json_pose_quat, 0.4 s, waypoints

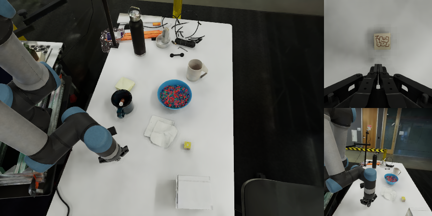R 374 -172 47, 0 1 -100, 94 34 0, 1. Camera 558 -362 878, 3 45 -89, 100 -7 0
{"arm": {"position": [0.374, -0.172, 0.047], "rotation": [0.003, -0.575, -0.818, -0.001], "gripper": 0.001}}

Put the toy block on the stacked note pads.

{"arm": {"position": [0.363, -0.122, 0.081], "rotation": [0.003, -0.567, -0.823, -0.001], "gripper": 0.042}}
